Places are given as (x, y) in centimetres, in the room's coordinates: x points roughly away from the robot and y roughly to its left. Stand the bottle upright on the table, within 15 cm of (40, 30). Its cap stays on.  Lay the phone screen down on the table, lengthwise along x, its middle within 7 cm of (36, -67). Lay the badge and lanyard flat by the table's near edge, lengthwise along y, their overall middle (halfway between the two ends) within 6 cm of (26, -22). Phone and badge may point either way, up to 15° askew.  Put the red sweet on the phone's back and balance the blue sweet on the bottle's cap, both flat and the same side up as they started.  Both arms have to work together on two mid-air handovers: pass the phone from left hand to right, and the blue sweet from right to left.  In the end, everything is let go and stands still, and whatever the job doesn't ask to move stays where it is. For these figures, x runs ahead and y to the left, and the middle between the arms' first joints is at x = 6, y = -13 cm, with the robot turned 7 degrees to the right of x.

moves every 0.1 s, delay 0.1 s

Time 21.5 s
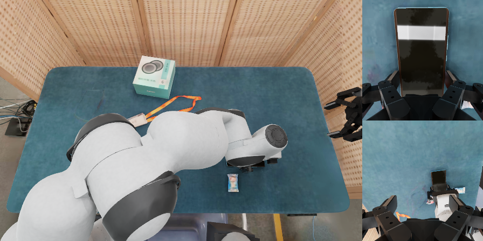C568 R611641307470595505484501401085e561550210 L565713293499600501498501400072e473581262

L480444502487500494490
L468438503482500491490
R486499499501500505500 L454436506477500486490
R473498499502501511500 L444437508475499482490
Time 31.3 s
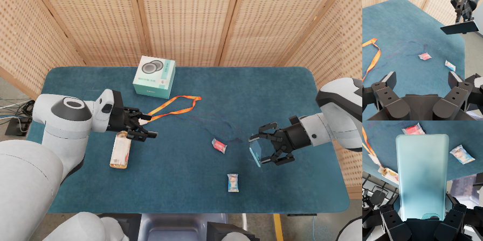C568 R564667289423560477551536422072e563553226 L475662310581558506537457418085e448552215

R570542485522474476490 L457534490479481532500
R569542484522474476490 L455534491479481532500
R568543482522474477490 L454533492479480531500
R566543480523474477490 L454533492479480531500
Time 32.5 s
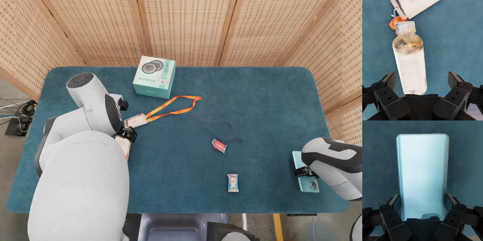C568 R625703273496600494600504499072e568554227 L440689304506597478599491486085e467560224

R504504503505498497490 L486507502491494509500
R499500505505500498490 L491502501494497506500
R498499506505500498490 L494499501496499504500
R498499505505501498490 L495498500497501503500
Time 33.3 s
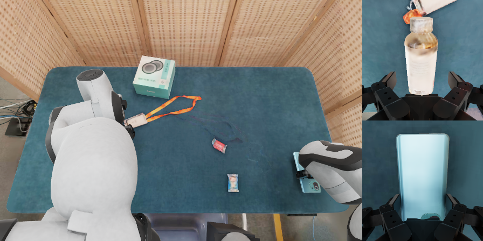C568 R628705273500600498600500502072e569555229 L436692304499596470600499494085e469562231

R498497501 L497498501
R498497501 L498499501
R499497501
R499497501
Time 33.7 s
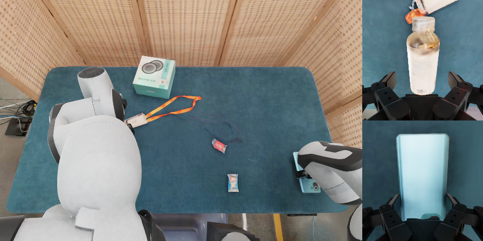C568 R627705273501600499600499502072e569555229 L435692305498595469600501494085e470563232

R499498500
hold
hold
hold
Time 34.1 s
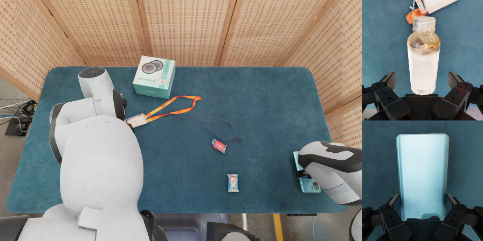C568 R627704274501600500600499502072e569555228 L435692305497595469600501494085e471563232

hold
hold
R500503500 L501504499
R500505499 L501508498
R500507499 L501512497
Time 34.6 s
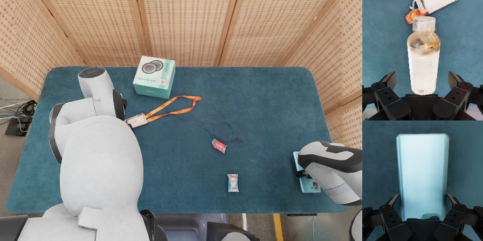C568 R627704273500600500600500502072e569555228 L435692304497595469600501493085e471563232

R501509499 L501514497
R502510499 L501515498
R503512500 L501516498503499499500
R504513500 L501517498503499499500
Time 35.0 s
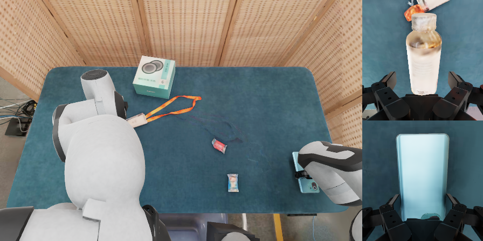C568 R626705273499600501600501502072e569555228 L435695303496594467600501492085e471564234

R504515500 L502518497503499498500
R505515499 L503518497503499498500
R505514499 L503516498504498498500
R506515499 L503516498504498498500
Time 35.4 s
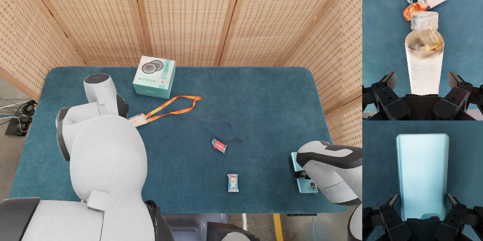C568 R626707273499600501600501502072e569555230 L434698302495594466600502491085e471565236

R506515500 L503516498504498498500
R506515500 L502517498503498498500
R506515500 L502516498503498498500
R506513501 L501514498503498498500
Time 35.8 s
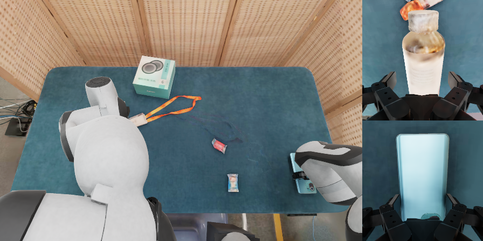C568 R625709273499600501600501502072e570556232 L435701301496594466600501492085e471565237

R506513501 L501513499504498499500
R507514502 L501513499504498499500
R507513502 L501512499504499499500
R507512502 L501510499504499499500
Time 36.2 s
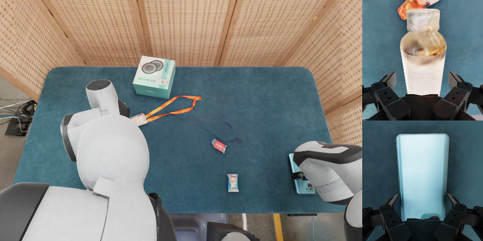C568 R625710273499600501600501502072e570557233 L435704301497594466600500492085e471566239

R508511502 L501509499504498500500
R508510503 L501508500504498500500
R508509503 L500507501503498500500
R508509503 L500506501503498500500
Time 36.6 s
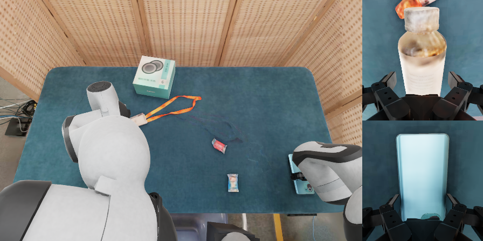C568 R625711272499600501600501502072e571557234 L435705300497594467600500492085e471566239

R507508503 L500505501503498500500
R506506503 L500505502504498500500
R504504502 L500505502504498500500
R502501501 L500504501503499500500
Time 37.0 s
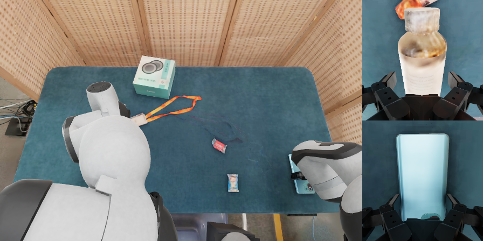C568 R627713273500600500600500502072e572559237 L435706301497595467600500493085e471566239

L500503499
R498498500
R498498499
R498498499
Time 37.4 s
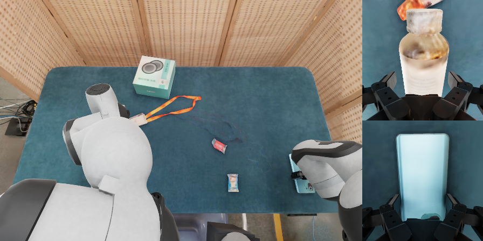C568 R627714273500600499600500502072e572560238 L435707301498595469600500493085e472567239

R498498499
R498498499
R498498499
R498498499
R498498499
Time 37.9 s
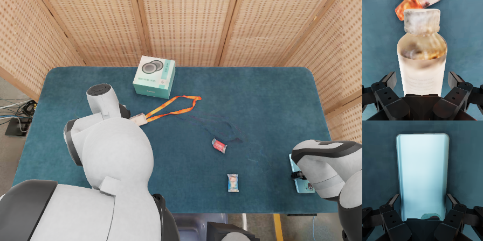C568 R627714273500600499600500502072e572559238 L435707301497595469600500493085e472567239

R498498499
R498498499
R498498499
R498498499
R498498499
R499498500
hold
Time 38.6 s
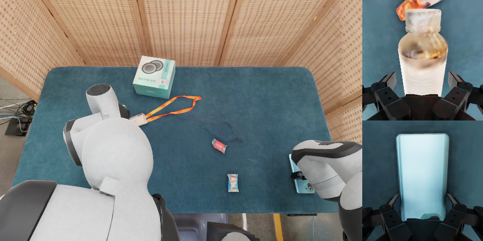C568 R627714273500600500600500502072e572559237 L435706301497595470600500493085e472567239

hold
hold
hold
hold
R500501499500500500514 L500500500500500500483
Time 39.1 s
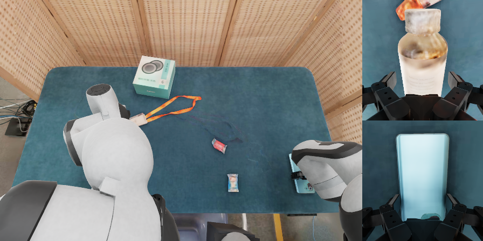C568 R627713273500600500600500502072e572559237 L435706301497595470600500493085e472567239

R500501499500500500513 L500500500500500500483
R500501499500499500513 L500500500500500500468
R500501500500499500506 L500499500500500500482
L500499500500500500481
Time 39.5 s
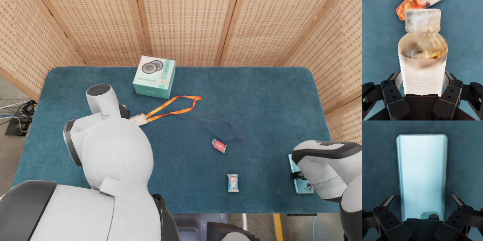C568 R627713273500600500600500502085e572559237 L435706301497595470600500493064e472567239

L500500500500500500485
L500500500500500500485
L500500500500500500485
hold
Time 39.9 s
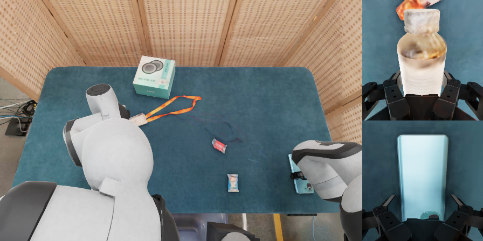C568 R627713273500600500600500502085e572559237 L435706301497595470600500493061e472566238

hold
R499492500 L500490500
R498482500 L500480500
R489473499499501500477 L498470500501502497490
R478466498498502501477 L497463499502504495490
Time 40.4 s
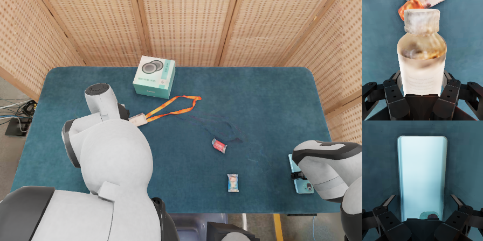C568 R627712273501600500600499503084e571558235 L435704301497596471600501493061e472566236

R458464498497503501478 L493463497505509490490
R443464498496503501492 L491466494507514485490
R427470497496503502500 L487474491510519480490
R417475495495503502500 L484483490513522476490
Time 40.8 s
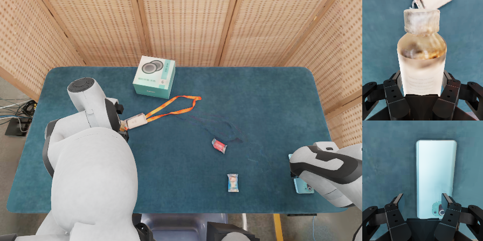C568 R618703273501600496600499503061e566553223 L432692303502598480599495484061e468561227

R413479493495503501500 L482490493516524473490
R412481493494503500500 L482494495518524471490
R413483493494503499500 L482495497519524470490
R415485493493503499500 L482494500520524470490
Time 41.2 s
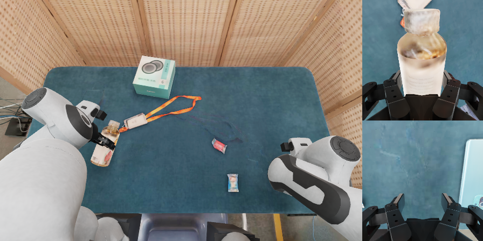C568 R592697273499600491600501501061e560550207 L425687300523597493587477457061e457555221

R421491493493503498500 L484492501520525470490
R424497493493504499500 L485490503520525470490
R434503494494504499500 L484489505520525469490
R444508494494504499500 L482488508520525468490
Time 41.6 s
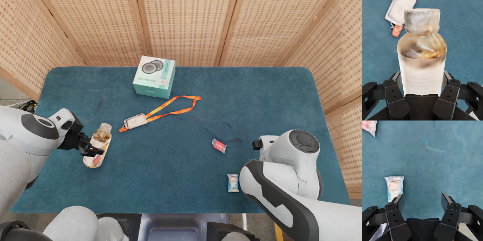C568 R568695271499599486600501500061e556549199 L419685297547588503564468430061e443551224

R460509495495504499500 L478490509520525468490
R472510496496503499500 L474493507520526468490
R485509497496503499500 L472499506520526468490
R492508499497503499500 L472503505520527467490
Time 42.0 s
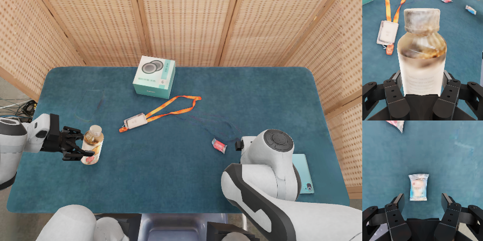C568 R556696270499599483600501499061e555549199 L414682297570571505535472411061e423551230

R496507500497503499500 L472508505519526468490
R497506501498503499500 L472510505519526468490
R497505501498503499500 L474510504517523472490
R497505502498503499500 L476509503515520475490e423551521
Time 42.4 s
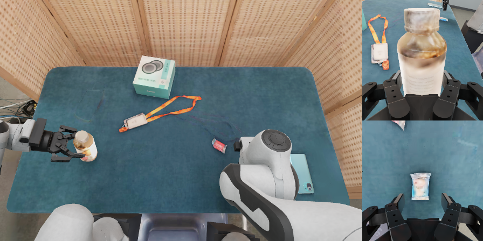C568 R555697269499598482600501499061e555549200 L407684297587550497504486401061e395559237

R497505502498502499500 L480505502511515481490e445542516
R498504503 L484502500507512486490
R500502503 L488499498504509491490
R502500503 L492496497502508495490
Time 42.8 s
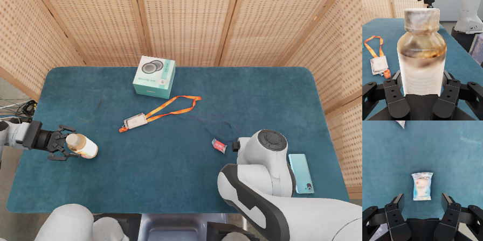C568 R554698269499598481600500497061e555549203 L403687299593535491491499400061e379569241

R502499503 L493495495501506497490
R502498501 L494495494500505498490
L494495493499505498490
R500498498 L494496493499504498490
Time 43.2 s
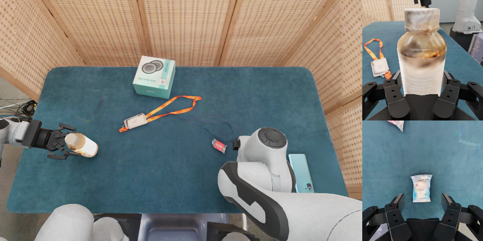C568 R554698270499598481600500496061e555549204 L403687299594533489489500401061e377571242

R500499498 L495497495500503498490
R500499498 L496499498
R500499498 L498500499
R500499498
